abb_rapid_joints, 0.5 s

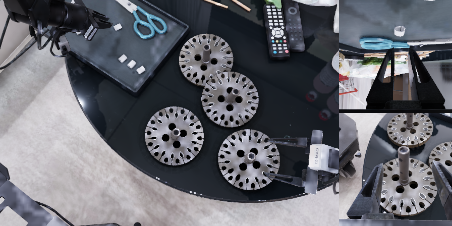R joints 9 160 -134 78 66 -125, 386 -101 125, -33 87 -37, 89 41 17, 60. L joints 17 143 -61 -35 -30 -153, 475 408 52, 64 -26 -73, 38 93 0, 17. Camera 142 -25 777, 29 21 -93, 58 -82 0
T_ROB_R: MoveAbsJ [9.2,159.9,-134.0,78.1,65.5,-125.3], vmax, fine, tool0;
T_ROB_R: g_MoveTo 60.0;
T_ROB_L: MoveAbsJ [16.8,142.7,-61.0,-35.1,-29.8,-153.1], vmax, fine, tool0;
T_ROB_L: g_MoveTo 16.7;

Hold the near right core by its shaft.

T_ROB_R: MoveAbsJ [10.8,158.9,-124.5,65.6,66.1,-120.9], vmax, fine, tool0;
T_ROB_R: g_MoveTo 36.0;
T_ROB_L: MoveAbsJ [15.9,146.0,-62.8,-37.2,-29.2,-153.8], vmax, fine, tool0;
T_ROB_L: g_MoveTo 17.9;
